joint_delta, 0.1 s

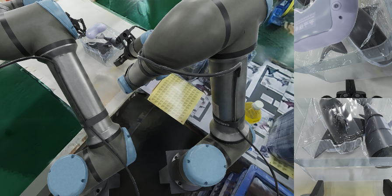R joints -58 -122 -123 10 101 -13, 575 60 29, 41 47 -78, 75 -66 0, 88. L joints -63 -145 -59 -100 52 180, 730 237 30, -15 -75 -64, -66 56 -50, 0. Camera -39 -5 776, 44 -6 -90, -8 -100 3

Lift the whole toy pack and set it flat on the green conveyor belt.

R501498503498499501500 L499503493505500499500
